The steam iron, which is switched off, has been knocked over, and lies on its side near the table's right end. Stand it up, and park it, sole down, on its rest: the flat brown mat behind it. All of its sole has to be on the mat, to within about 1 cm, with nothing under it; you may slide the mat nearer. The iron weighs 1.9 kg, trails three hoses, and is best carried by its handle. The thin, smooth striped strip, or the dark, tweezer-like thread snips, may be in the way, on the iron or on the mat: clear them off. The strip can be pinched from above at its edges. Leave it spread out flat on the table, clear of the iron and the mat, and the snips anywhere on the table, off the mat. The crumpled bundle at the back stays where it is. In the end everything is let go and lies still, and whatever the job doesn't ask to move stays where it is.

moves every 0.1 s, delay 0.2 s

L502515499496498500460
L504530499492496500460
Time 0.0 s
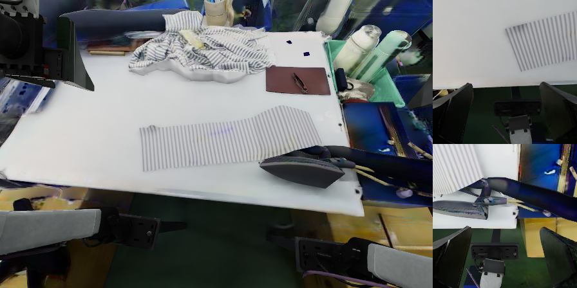C565 R593565298506589546599499489087 L420565317504588546599502488087

L505543498489495500472
L504530499493495500500
L503528501495494500500
L504530502495493500500
L506541500491493500500
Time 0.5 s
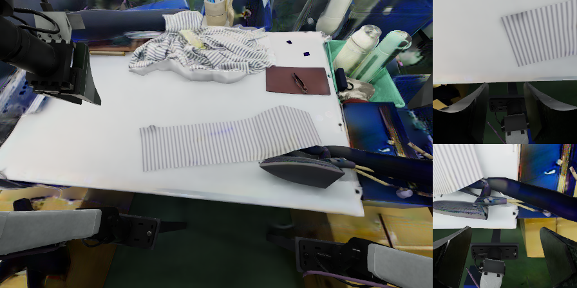C565 R593565298506589546599499489087 L422577316504593535600500490045

L504529500493494500500
L504530502493494500500
L504535502492493501500
L505545499489493501500
L504535499491494501500
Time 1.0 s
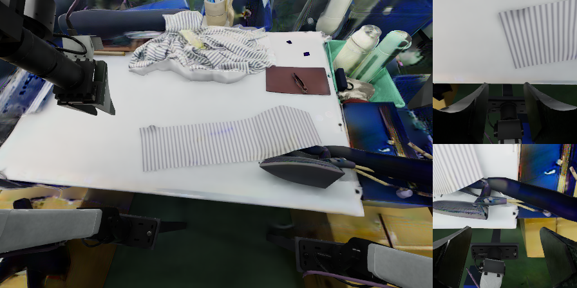C565 R593565298506589546599499489087 L423589316502596527600499496045

L504534500491494501500
L504535500491493500500
L505541497489493500500
L504536495490494501500
L504529496492495501500
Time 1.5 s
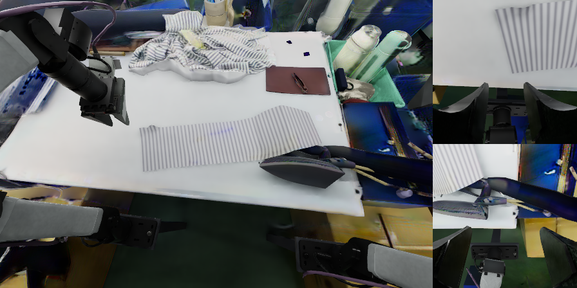C565 R593565298506589546599499489087 L425604316501599515600498503045

L504524497493496501500
L503523496493496501500
L503523494492496501500
L503519493492496501500
L502516493493497501500
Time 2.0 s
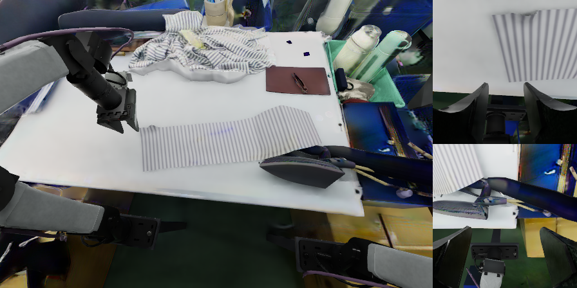C565 R593565298506589546599499489087 L426614317501600508600498508045

L502514492494497501500
L502514491494498501500
L502514491493498501500
L502514491493498501500
L501511491493498501500
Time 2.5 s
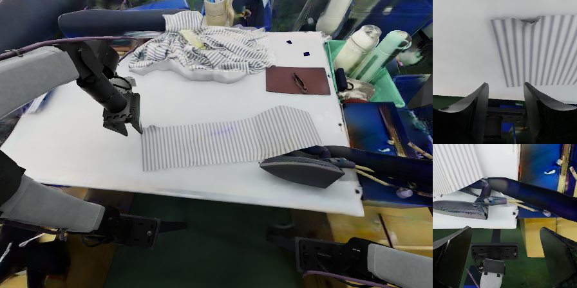C565 R593565298506589546599499489087 L427619317501600505599499511045

L501508490494499501500
L501505490495499501500
L501504490495499501500
L501504490495499501500
L501504490495499501500
L500504490495500501500
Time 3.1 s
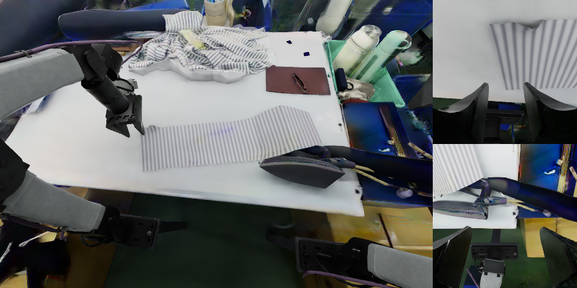C565 R593565298506589546599499489087 L427621317501600503599499512045

L500503492495500501500
L499501493496500501500
L499500494
L499498496
L500498497
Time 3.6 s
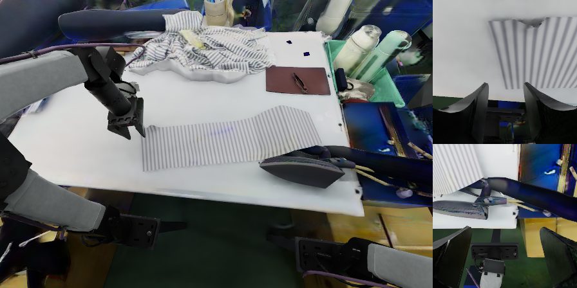C565 R593565298506589546599499489087 L428622316500600500599500512045

L500499499
hold
hold
hold
hold
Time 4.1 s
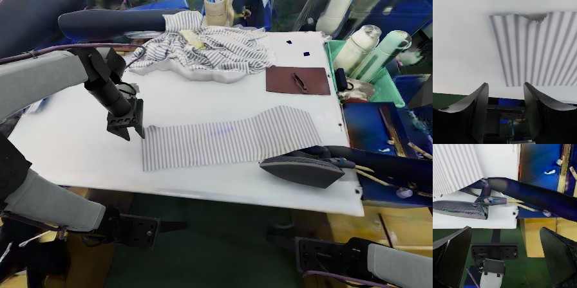C565 R593565298506589546599499489087 L427622314500600498599501512045

L501512495
L502523490
L503527489
L503524497504500499500
L502519507508500499500
L502517509508500499500
L502515508507500499500
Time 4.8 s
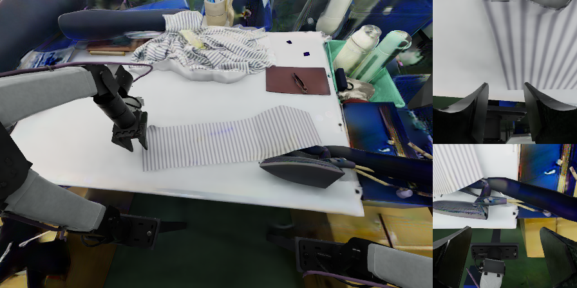C565 R593565298506589546599499489087 L428630308499600492599502511045

L502512510507500499500
L502511510506500499500
L502511509506500499500
L502512508505500499500
L502513507504500499500
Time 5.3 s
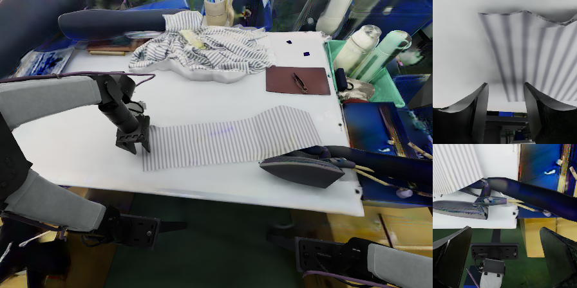C565 R593565298506589546599499489087 L428635308500600495599501511045

L502511507503500499500
L502510507503500499500
L501510507503500499500
L501509507503500499500
L502509507503500499500
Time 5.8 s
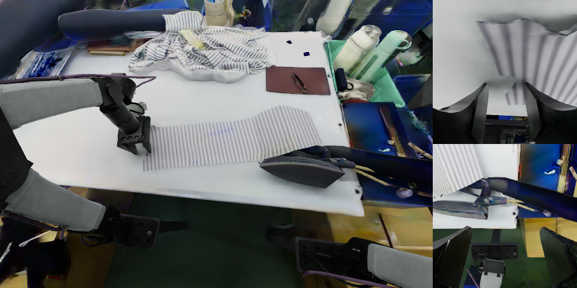C565 R593565298506589546599499489087 L428637308500600496599501511045

L502509506503500499500
L501508505
L501508505
L501508505
L501508505
L501508505
L501508505
L501508505
L501508505
L501508505
L501508505
L501508505503500500460
L501508505503500500460
L498508504502500501471
L499507505502500500492
L499507505502500500492
L499507505502500500492
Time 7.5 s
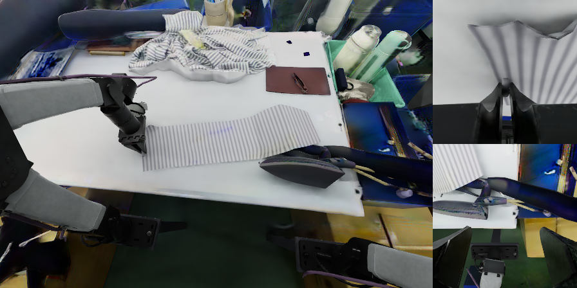C565 R593565298506589546599499489087 L429637308500600496599500511008

L492499505
L484491505
L471487506
L458485508503501500492
L464485508503502501492
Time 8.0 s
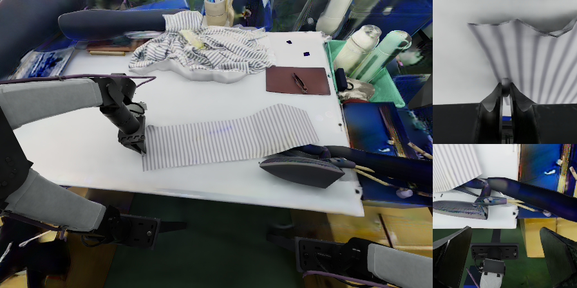C565 R593565298506589546599499489087 L427637308501600496599500512008

L463486508503504501492
L461486507502505501492
L463486508502506501492
L457487506501505501492
L457488504500506501492
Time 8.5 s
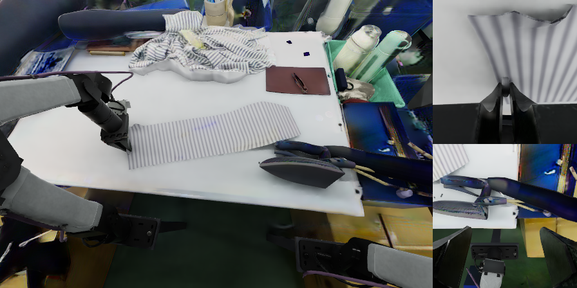C565 R593565298506589546599499489087 L414635310501600498599499516008

L460489503500506500492
L457489503500505500492
L455490503500506500492
L457490503500506500492
L455490503500506500492
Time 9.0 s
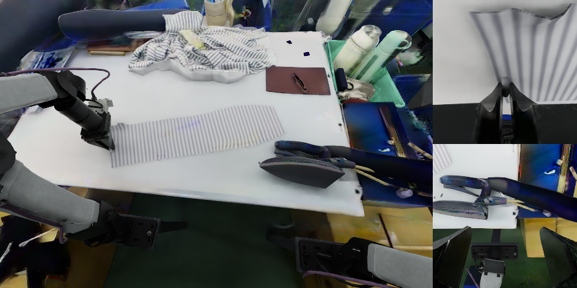C565 R593565298506589546599499489087 L398635311501600499599499515008

L455490503500506500492
L456490503500505500492
L455491502500505500492
L454491501500505500492
L457491501500505500492
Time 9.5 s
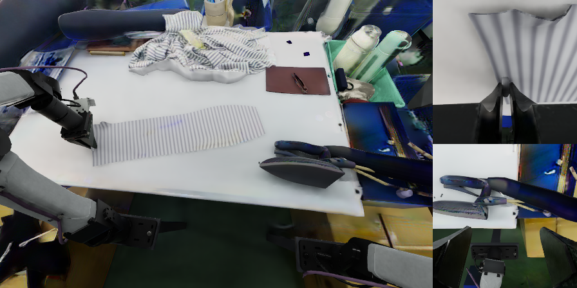C565 R593565298506589546599499489087 L381635313501600499599499515008

L461492500500505500492
L467493499500505500492
L472494500500505500492
L475495500500505500492
L477496501500505501492
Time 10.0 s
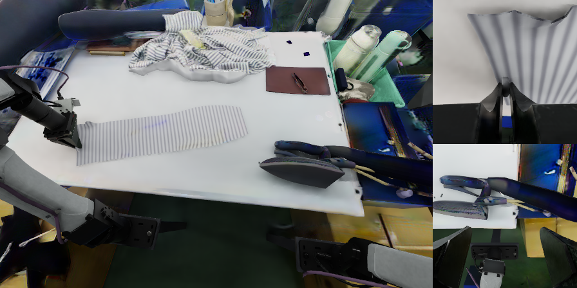C565 R593565298506589546599499489087 L367636313501600499599499514008

L479496502501504501492
L480497502501504501492
L481498502501503501492
L481498502501503501492
L480499502501503502492
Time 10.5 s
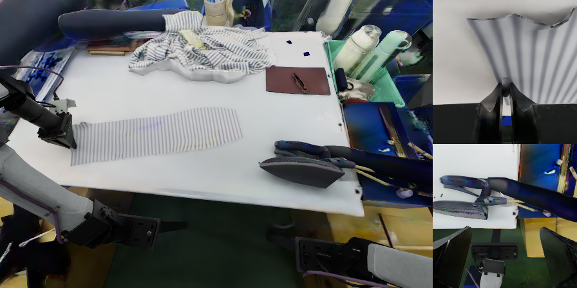C565 R593565298506589546599499489087 L362636313502600498599498512008

L481500502502502502492
L484499501502502502492
L486499501502502502492
L486498502502502502492
L487498502502502502492
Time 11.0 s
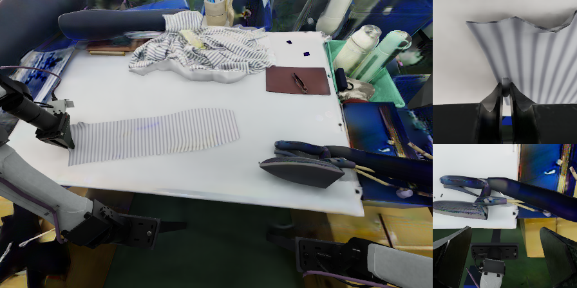C565 R593565298506589546599499489087 L360637313503600498599498512008

L487498502502502502492
L489498502
L492499503
L496500503
L498500503
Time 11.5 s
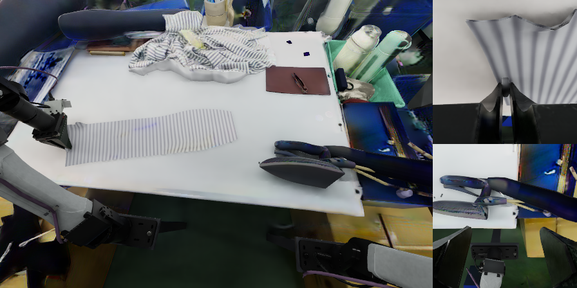C565 R593565298506589546599499489087 L358636313502600499599498511008

L499499502
hold
hold
hold
hold
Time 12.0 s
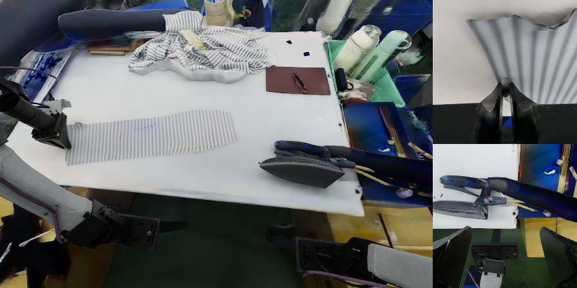C565 R593565298506589546599499489087 L357637313502600499600499509008

L500499501500500500520
L500499501500500500520
L501499501500500500517
L504501499
L505501499
L505501499
L504501498
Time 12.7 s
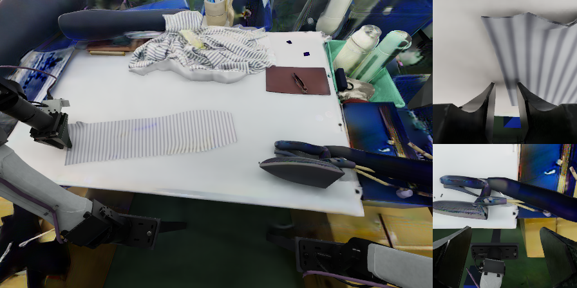C565 R593565298506589546599499489087 L355636314499600499600501509027

R496507513501497500473 L504486498
R493514525501494500473 L504471498
R491521536502492500483 L504456498
R493518533502494500500 L504459498
R493518536503493500500 L508456493
R492517539504492500500 L512451490498499497500
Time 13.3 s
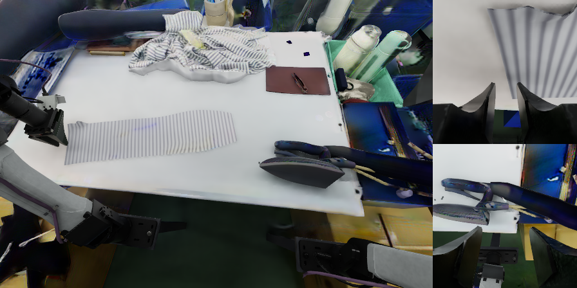C565 R591569303504589545600499493061 L354631315499600500600501509027

R489521544504491501500 L513442489
R491518535503492501500 L511448492
R490518536503491501500 L514448488
R489517538504490501500 L517444485
R486521543504489501500 L517436486
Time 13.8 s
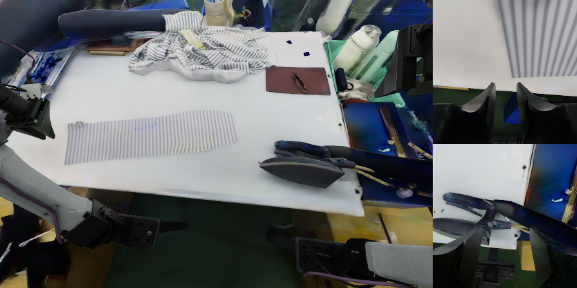C565 R589576315501588547600499500061 L354619315500600498600500509027

R488517536504490501500 L515444487
R488517537504490501500 L515458487
R488516539505490501500 L515472487
R486520544505489501500 L513478489
R488514536505490501500 L511479492
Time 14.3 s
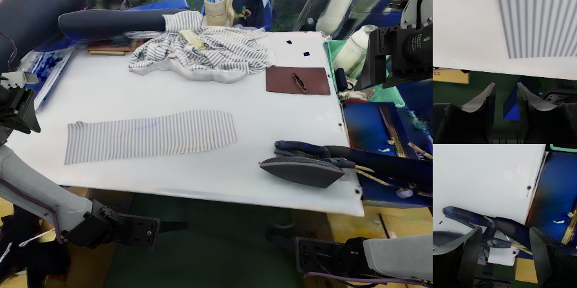C565 R586584326497588548600499509061 L356607313500600498600500509027

R488511538506491501500 L509479494
R489509541507491501500 L509479494
R487513546507490501500 L508481495503499501500
R487521546506491501500 L506485498503499501500
R488524544505493501500 L504492499
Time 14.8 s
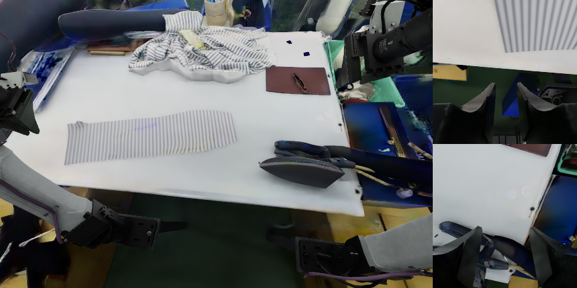C565 R583592338492587548599500517061 L357604312502600497600499509027

R490520540505494501500 L502501501
R491520541506495501500 L500505502
R491522540506496501500 L499505502
R491521537506496501500 L499505501
R491524538505497501500 L499505501
